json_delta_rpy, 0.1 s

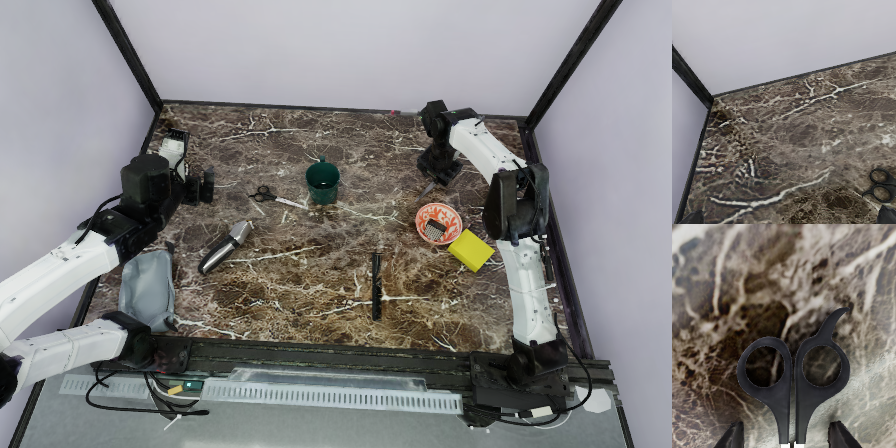R 497 -265 14, 12 -12 -99, -66 -75 1, 47. L 351 321 219, 91 2 -42, -7 -98 -21, 91. Camera -121 -11 866, 48 1 -88, 5 -100 1

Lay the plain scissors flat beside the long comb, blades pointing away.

{"right": {"position": {"x": 1.1, "y": 0.9, "z": 0.0}, "rotation": {"roll": 0.2, "pitch": -0.3, "yaw": 0.2}, "grip": 0.01}}
